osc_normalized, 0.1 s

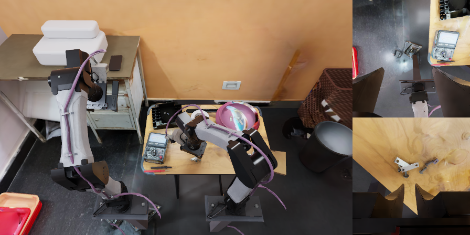R 207 -96 43, 6 3 -100, 92 -40 4, 19. L 273 269 312, 48 -1 -88, -3 -100 -1, 87. Camera -178 -24 905, 57 4 -82, 2 -100 -3

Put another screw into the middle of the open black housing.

[0.000, 0.000, 0.000, 0.000, 0.000, 0.000, 0.57, 0.000, 0.000, 0.000, 0.000, 0.000, 0.000, -1.00]
